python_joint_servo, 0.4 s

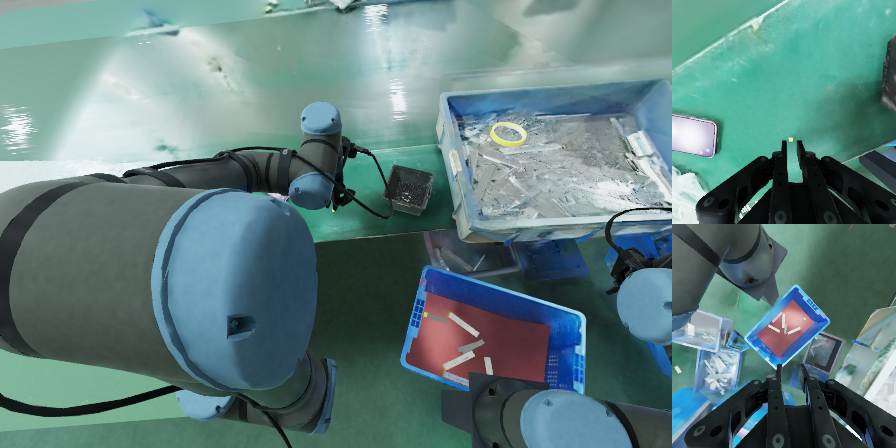R joints -92 -54 -137 -80 89 -126, 229 -426 168, -1 1 -100, 83 55 0, 29. L joints -90 -100 -125 -46 91 15, 449 152 38, 0 0 -100, -26 -96 0, 18. Camera 27 32 775, 44 12 -89, 13 -99 -7
right.servo_j([-1.605, -0.939, -2.387, -1.388, 1.548, -2.197])
right.gripper.move(0.029)
left.servo_j([-1.563, -1.745, -2.180, -0.806, 1.590, 0.267])
left.gripper.move(0.018)

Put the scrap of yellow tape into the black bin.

right.gripper.move(0.028)
left.servo_j([-1.563, -1.782, -2.197, -0.753, 1.590, 0.267])
